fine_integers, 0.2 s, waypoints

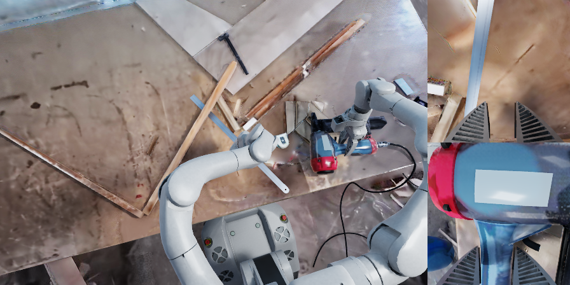R 359 -465 67, -41 5 -91, 90 -10 -42, 50. L 495 5 106, 23 16 -96, -62 78 -2, 39. Camera 219 175 1300, 26 -8 -96, -29 -96 0
35870,-46519,6656,-20814,-18566,3972,4990,49470,496,10591,-9516,27046,1083,3937

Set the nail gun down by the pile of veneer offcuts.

35958,-46809,5628,-20811,-18701,4006,879,49253,-2282,9940,-7988,27289,1204,3956
